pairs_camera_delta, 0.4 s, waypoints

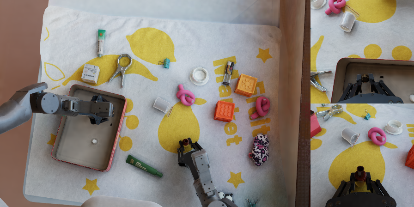R 96 124 1339, -31 -75 59, 94 -33 7, 21. L -141 26 1345, 66 11 74, -8 99 -8, 16. Camera 1366, 0 -20 -98

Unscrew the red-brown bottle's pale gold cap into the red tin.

R: position x=-1 y=+3 z=+5 rotation rx=+0.1 ry=-0.1 rz=-0.2 grip=-21 | L: position x=-1 y=+2 z=+15 rotation rx=+0.2 ry=-0.8 rz=-0.6 grip=-16
